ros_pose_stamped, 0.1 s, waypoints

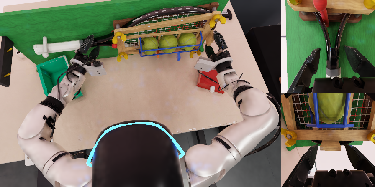R 408 -303 155, 99 14 2, -2 -1 100, 69. L 438 116 159, 85 -52 1, 0 -1 -100, 57. Camera 59 -4 692, 31 -4 -95, -11 -99 0
right_pose: {position: {x: 0.4083, y: -0.3032, z: 0.1548}, orientation: {x: 0.461, y: 0.527, z: 0.539, w: 0.468}}
right_gripper: {position: 0.0691}
left_pose: {position: {x: 0.4382, y: 0.1160, z: 0.1593}, orientation: {x: -0.348, y: 0.611, z: -0.622, w: 0.345}}
left_gripper: {position: 0.0574}

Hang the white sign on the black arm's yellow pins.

right_pose: {position: {x: 0.4090, y: -0.3001, z: 0.1532}, orientation: {x: 0.464, y: 0.526, z: 0.543, w: 0.461}}
right_gripper: {position: 0.0705}
left_pose: {position: {x: 0.4407, y: 0.1214, z: 0.1577}, orientation: {x: -0.355, y: 0.610, z: -0.614, w: 0.355}}
left_gripper: {position: 0.0584}
